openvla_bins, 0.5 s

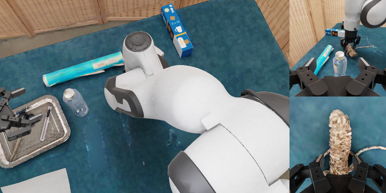R -14 -31 1035, 1 33 94, 79 58 -21, 59. L -312 19 786, 71 -40 58, 62 75 -24, 85. Camera 995, 0 -34 -94

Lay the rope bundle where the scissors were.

128 128 129 128 128 128 179 128 128 128 128 128 128 255
